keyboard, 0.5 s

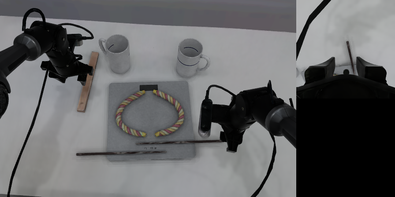R 210 741 275, -1 99 11, -19 11 -98, 43. L -224 761 443, 1 100 5, -99 1 13, 56. Camera 869, 0 90 45, 100 0 0

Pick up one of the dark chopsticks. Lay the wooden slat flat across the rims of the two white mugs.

R> a8 f34 k4 q7 l1 x3 L> d5 f32 w3 k2 x2
